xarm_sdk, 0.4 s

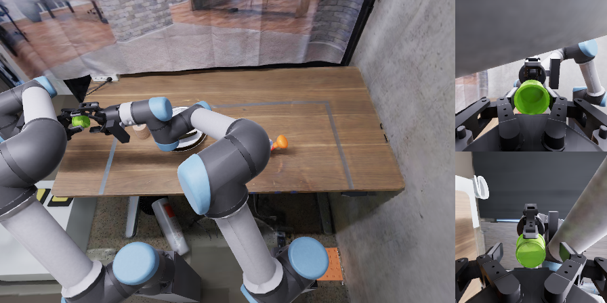R 423 451 342, 0 98 -19, 0 19 98, 85. L 425 462 339, 0 -98 19, -100 0 0, 42. Camera -134 -32 1042, 52 1 -86, -3 -100 -2
right.set_servo_cartesian([422.8, 451.1, 341.7, 101.1, 0.2, 179.9])
right.set_gripper_position(848)
left.set_servo_cartesian([424.6, 462.1, 338.6, 0.8, -79.0, 89.2])
left.set_gripper_position(417)

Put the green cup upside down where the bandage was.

right.set_servo_cartesian([422.5, 450.8, 340.8, 101.1, 0.2, 180.0])
right.set_gripper_position(849)
left.set_servo_cartesian([424.7, 462.2, 338.6, 0.8, -79.0, 89.3])
left.set_gripper_position(19)
